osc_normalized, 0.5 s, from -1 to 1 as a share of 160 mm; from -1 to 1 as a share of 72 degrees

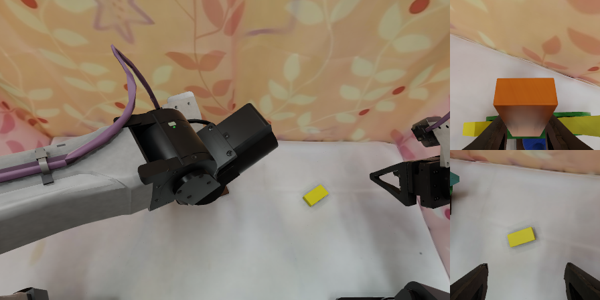R 227 -301 190, 50 36 -79, 26 -93 -26, 57. L 289 66 199, 70 20 -69, 32 -95 5, 28. Camera 53 3 574, 52 -1 -86, -1 -100 0

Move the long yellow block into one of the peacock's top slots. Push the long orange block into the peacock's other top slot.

[0.000, 0.000, 0.000, 0.000, 0.000, 0.000, -0.30, 0.030, -0.015, -0.029, 0.003, 0.003, 0.010, 1.00]
